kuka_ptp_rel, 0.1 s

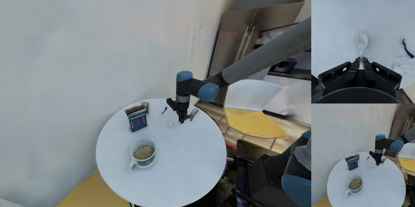R joints -202 -76 122 -135 -93 -74, 481 -63 54, -4 -3 -100, 79 -62 -1, 12. Camera 347 435 516, 45 -70 -56, -85 -52 -4

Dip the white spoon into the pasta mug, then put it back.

PTP_REL {A1 3.54, A2 0.87, A3 -3.25, A4 4.95, A5 -3.01, A6 3.94}
GRIP(0.3)
